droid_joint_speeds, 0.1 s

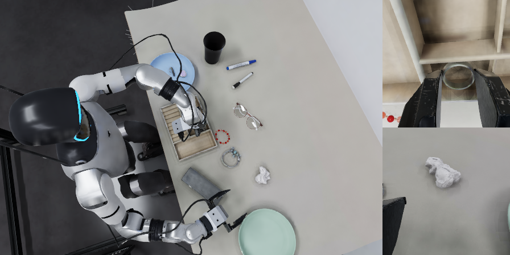R joints -9 -35 -16 16 19 6 39, 373 -282 88, 94 29 -21, 32 -94 13, 83. L joints -83 21 -86 36 28 -35 -62, 344 15 25, 26 1 -97, 0 100 0, 22. Camera 241 -213 913, 7 25 -97, 97 -26 0

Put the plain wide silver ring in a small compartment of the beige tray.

[0.00, 0.00, 0.00, 0.00, 0.00, 0.00, 0.00, 0.00, -0.01, -0.02, 0.00, 0.04, 0.00, -0.04, 0.01, 0.55]
